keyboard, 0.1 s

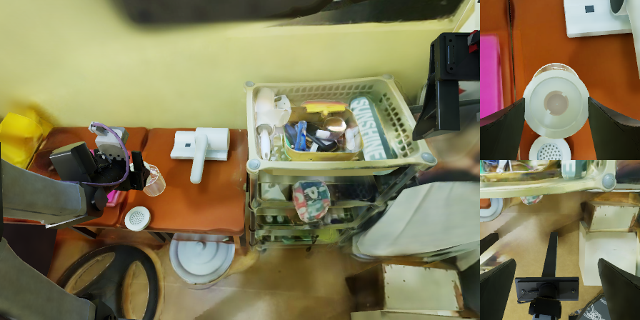R 267 253 204, 3 88 47, 100 0 -7, 87. L -309 577 347, 12 55 82, 99 -1 -14, 63. Camera 724, -3 84 54, 100 4 0

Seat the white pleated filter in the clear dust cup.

L> d1 f1 w5 x18
